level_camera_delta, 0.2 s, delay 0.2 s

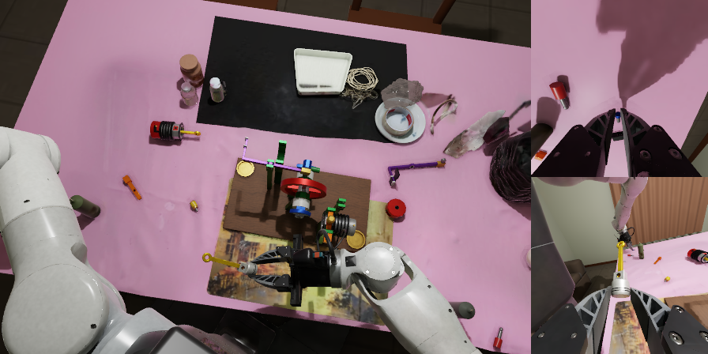R -17 790 62, -96 26 1, 8 25 97, 28. L -644 927 207, 8 96 28, -96 0 28, 8. Camera 960, 0 95 33, 100 0 0

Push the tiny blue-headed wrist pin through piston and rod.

R500500500500500500472 L500492500500500500492
